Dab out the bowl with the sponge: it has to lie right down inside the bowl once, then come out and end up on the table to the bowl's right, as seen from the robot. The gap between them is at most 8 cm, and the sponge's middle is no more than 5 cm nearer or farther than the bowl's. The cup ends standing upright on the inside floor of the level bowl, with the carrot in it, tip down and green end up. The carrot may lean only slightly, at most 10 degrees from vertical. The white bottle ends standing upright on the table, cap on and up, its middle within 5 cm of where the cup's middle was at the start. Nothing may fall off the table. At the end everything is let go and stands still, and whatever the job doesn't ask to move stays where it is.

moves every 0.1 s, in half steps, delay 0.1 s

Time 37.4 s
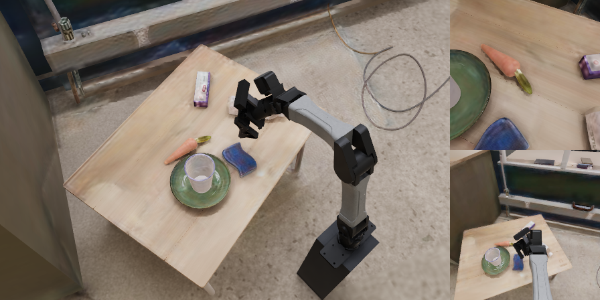C560 R515799444429570514519500598074

R558512636505494512500
R556502628505494512500
R556506612502494509500
R541514575495492507500
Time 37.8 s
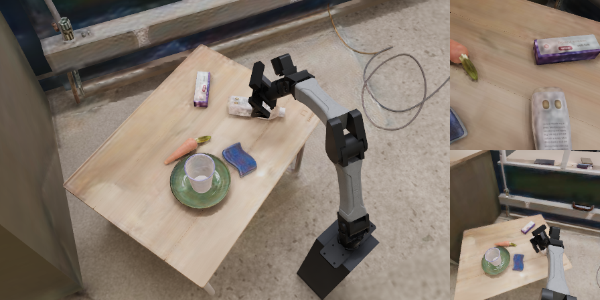C560 R526805469428567519523497597074

R525520547491492505500
R502524509490490503500
R484524490491490505500
R482510481492492506500
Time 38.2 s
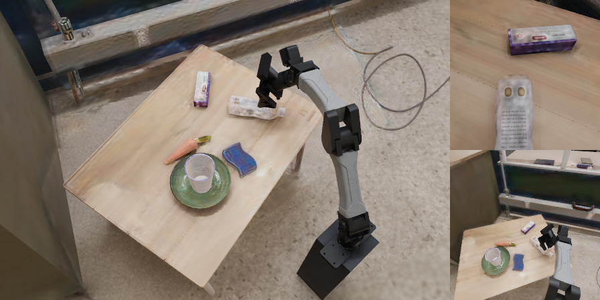C560 R532810480428567519522497597074

R486502486492494506500
R489502486494496505500
R489502486494496505500
R489502486494496505500
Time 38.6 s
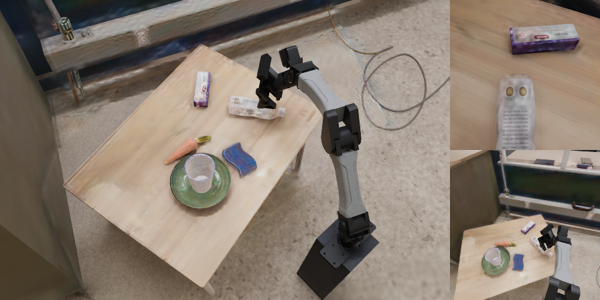C560 R531811480427566518521497598074

R489502486494496505500
R490502488494496505500
R491504489494498502500
R495504491
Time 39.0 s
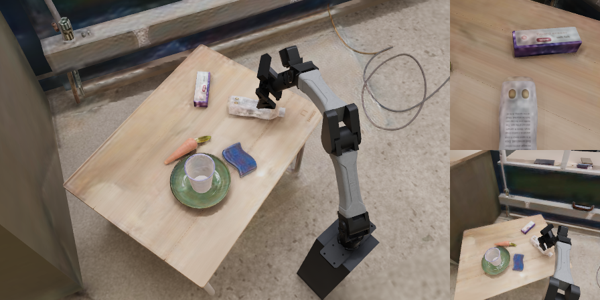C560 R530810479426565516520498598074

R498506494
R501506494
R503506497
R503502497
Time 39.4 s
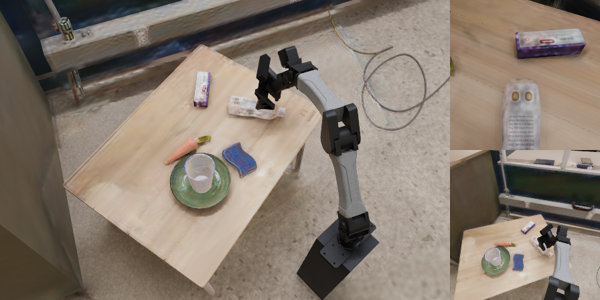C560 R530810479425565515519499598074

hold
hold
R501498502
R503496503
